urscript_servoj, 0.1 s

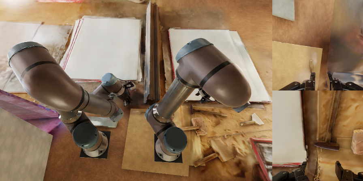R joints 32 -76 125 -124 -81 -149, 351 -459 133, 0 31 -95, -100 1 0, 58. L joints 45 -86 154 -175 -103 39, 296 24 142, 4 -37 -93, 100 9 0, 26. Camera -179 -40 1082, 52 3 -85, 5 -100 0
servoj([0.5529, -1.3191, 2.1832, -2.1698, -1.4176, -2.5957]) # right
rq_move(86) # right
servoj([0.7854, -1.5013, 2.6900, -3.0558, -1.8034, 0.6720]) # left
rq_move(180) # left

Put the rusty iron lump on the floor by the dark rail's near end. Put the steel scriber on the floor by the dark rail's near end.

rq_move(85) # right
servoj([0.8155, -1.5293, 2.6912, -3.0212, -1.8132, 0.7024]) # left
rq_move(179) # left
